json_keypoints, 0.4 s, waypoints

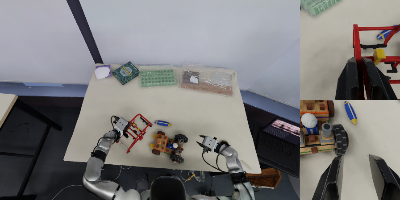R 304 -202 151, 51 63 -59, 85 -46 26, 31. L 384 199 148, 70 -50 -51, -61 -79 -6, 7. Camera 71 60 1021, 48 2 -88, 4 -100 0
{"right": {"points": [242.5, -277.6, 221.6, 282.2, -190.6, 144.7, 326.0, -214.0, 157.9]}, "left": {"points": [299.7, 259.4, 209.3, 375.5, 188.9, 147.1, 391.7, 209.8, 148.7]}}

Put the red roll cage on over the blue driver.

{"right": {"points": [245.5, -240.2, 233.6, 292.3, -146.6, 169.6, 329.8, -156.5, 202.8]}, "left": {"points": [274.7, 218.8, 220.2, 368.7, 169.9, 163.1, 379.8, 182.6, 174.0]}}
